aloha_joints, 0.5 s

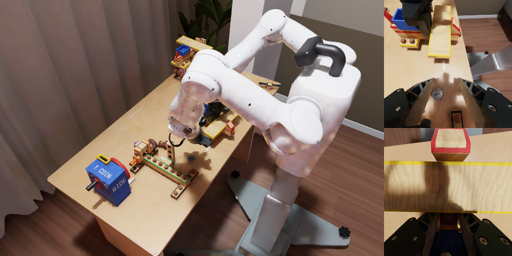R joints 8 -66 -40 -92 -7 -16 50, 404 -86 55, 3 0 -100, 10 100 1, 31. L joints -34 -72 82 -106 -82 -17 -23, 353 100 101, -4 -50 -87, -100 8 0, 49. Camera -79 816 1036, 39 -58 -71, -83 -56 0
[-0.587, -1.264, 1.430, -1.847, -1.431, -0.302, -0.393, 0.61, 0.147, -1.159, -0.707, -1.607, -0.118, -0.275, 0.880, 0.39]

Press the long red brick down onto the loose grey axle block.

[-0.587, -1.264, 1.430, -1.847, -1.431, -0.302, -0.393, 0.62, 0.128, -1.166, -0.713, -1.596, -0.131, -0.269, 0.869, 0.00]
